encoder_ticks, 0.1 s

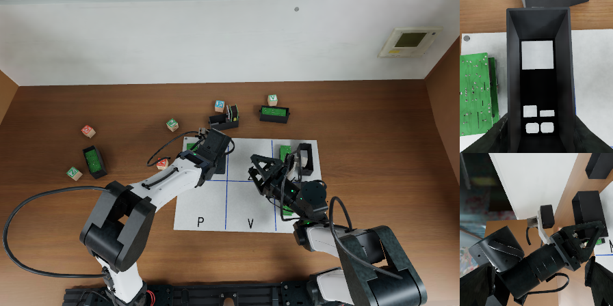R joints 13 84 14 71 -33 90, 319 -80 179, 69 72 -1, -1 0 -100, 79. L joints -33 109 69 -22 -15 -24, 396 39 65, 52 -4 -85, -7 -100 0, 40. Camera -6 -3 899, 45 -2 -89, -3 -100 0
2197,3007,2205,2851,1676,3076,79,1671,3288,2833,1801,1873,1770,40

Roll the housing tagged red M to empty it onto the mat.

2197,3007,2205,2851,1676,3075,80,1671,3292,2825,1808,1872,1756,26
